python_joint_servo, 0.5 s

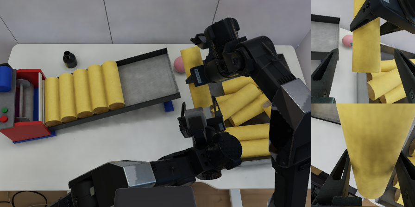R joints 22 124 -118 59 12 4, 404 -134 233, 33 33 -88, 39 -90 -19, 54. L joints -72 139 -101 -18 70 -41, 315 -129 245, 99 0 -12, 4 -93 36, 77. Camera -7 3 863, 47 -2 -88, -2 -100 1
right.servo_j([0.384, 2.168, -2.051, 1.030, 0.209, 0.066])
right.gripper.move(0.054)
left.servo_j([-1.249, 2.418, -1.759, -0.305, 1.228, -0.717])
left.gripper.move(0.077)

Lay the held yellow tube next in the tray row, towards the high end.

right.servo_j([0.384, 2.168, -2.053, 1.031, 0.211, 0.066])
right.gripper.move(0.042)
left.servo_j([-1.240, 2.475, -1.706, -0.591, 1.233, -0.565])
left.gripper.move(0.078)
